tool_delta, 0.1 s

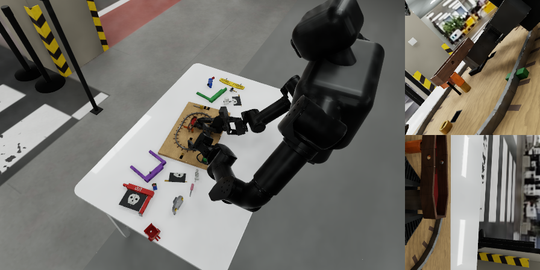R -29 1042 938, -91 25 34, 35 0 94, 30. L -45 985 830, -40 34 85, -53 68 -51, 99. Camera 1082, 0 78 63, 100 0 0

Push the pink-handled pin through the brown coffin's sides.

R500500500500500500507 L500500500500500500497
